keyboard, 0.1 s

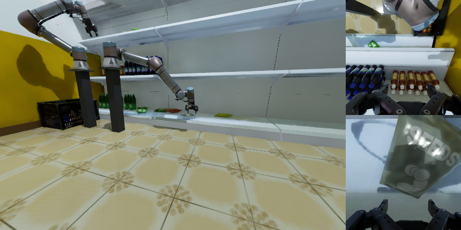R 226 323 1468, 15 91 38, -93 -1 38, 87. L -937 -572 1696, 15 88 44, -94 -1 35, 87. Camera -608, 0 23 97, 100 0 0

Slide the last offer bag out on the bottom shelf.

R> f1
